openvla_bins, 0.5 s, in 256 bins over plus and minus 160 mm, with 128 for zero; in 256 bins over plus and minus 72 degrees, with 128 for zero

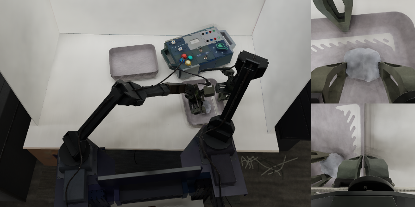R 326 -20 1409, -32 51 80, 94 5 34, 2. L 240 15 1384, 56 39 73, 3 87 -49, 51. Camera 1233, 0 -50 -86

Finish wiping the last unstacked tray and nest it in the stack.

128 128 128 128 128 128 0 132 147 116 128 134 138 112
